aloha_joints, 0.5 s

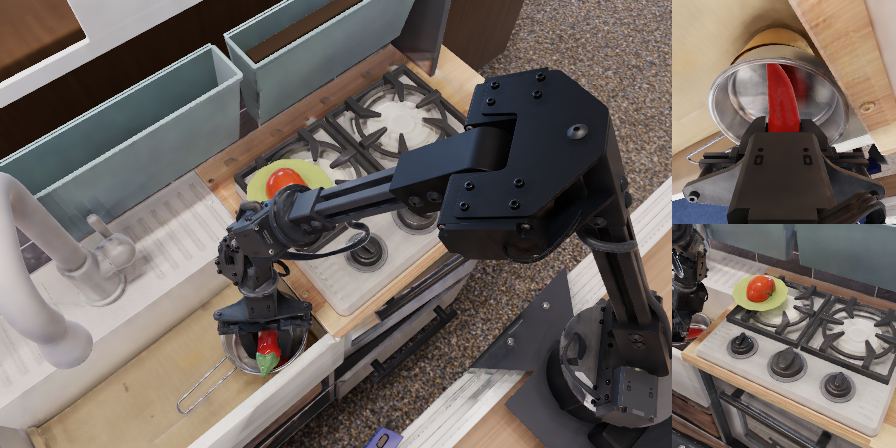R joints 31 32 15 27 54 46, 239 212 -24, -34 23 -91, -58 -82 1, 26. Camera 84 252 550, 34 -29 -89, -65 -76 1
[0.546, 0.566, 0.270, 0.476, 0.936, 0.808, 0.47]

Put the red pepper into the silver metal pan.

[0.541, 0.547, 0.265, 0.465, 0.958, 0.819, 0.66]
